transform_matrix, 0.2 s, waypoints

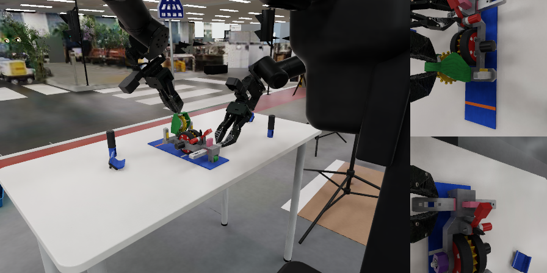R 359 -48 48, -1 71 -71, 100 1 0, 22. L 507 25 160, -3 -50 -86, 100 0 -4, 16. Camera -232 644 403, 65 -68 -34, -72 -70 0
right matrix: -0.012 1.000 -0.006 0.359 0.709 0.012 0.705 -0.048 0.705 0.004 -0.709 0.048; gripper: 0.022
left matrix: -0.023 0.999 -0.031 0.507 0.864 0.004 -0.503 0.025 -0.503 -0.038 -0.864 0.160; gripper: 0.016

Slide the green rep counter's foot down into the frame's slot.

right matrix: -0.011 1.000 -0.009 0.359 0.710 0.014 0.704 -0.049 0.704 0.002 -0.710 0.048; gripper: 0.000
left matrix: -0.025 0.999 -0.031 0.506 0.867 0.006 -0.498 0.027 -0.498 -0.039 -0.866 0.150; gripper: 0.000
